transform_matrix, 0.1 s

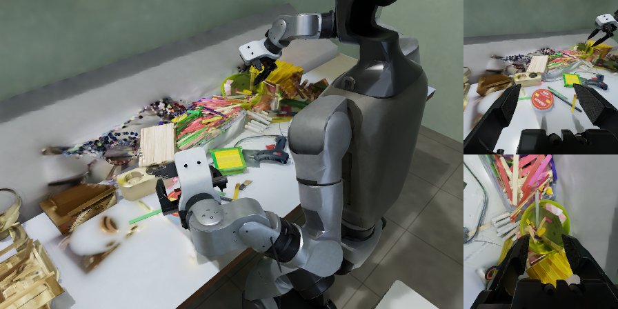R 383 -113 143, 46 21 -86, 88 -19 43, 49. L 164 278 177, 89 -37 -28, -38 -93 1, 82. Camera -208 511 608, 55 -51 -67, -68 -73 0
right matrix: 0.073 0.883 0.464 0.383 0.960 -0.189 0.207 -0.113 0.270 0.430 -0.861 0.143; gripper: 0.049
left matrix: 0.260 -0.377 0.889 0.164 -0.092 -0.926 -0.366 0.278 0.961 0.013 -0.276 0.177; gripper: 0.082

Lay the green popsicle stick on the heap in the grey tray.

right matrix: 0.072 0.883 0.463 0.383 0.958 -0.190 0.214 -0.111 0.277 0.428 -0.860 0.144; gripper: 0.050
left matrix: 0.260 -0.377 0.889 0.164 -0.093 -0.926 -0.365 0.278 0.961 0.012 -0.276 0.177
